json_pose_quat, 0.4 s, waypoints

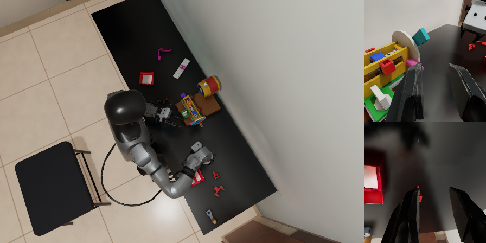R 267 -259 74, 21 -15 -97, 95 25 17, 33. L 219 -32 126, 68 -72 -13, -72 -69 0, 29. Camera 87 -322 1257, 12 25 -96, 90 -44 0
{"right": {"position": [0.267, -0.259, 0.074], "rotation": [0.130, 0.614, 0.779, 0.006], "gripper": 0.033}, "left": {"position": [0.219, -0.032, 0.126], "rotation": [0.260, 0.692, -0.297, 0.605], "gripper": 0.029}}

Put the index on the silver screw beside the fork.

{"right": {"position": [0.268, -0.291, 0.065], "rotation": [0.180, 0.633, 0.748, -0.091], "gripper": 0.034}}
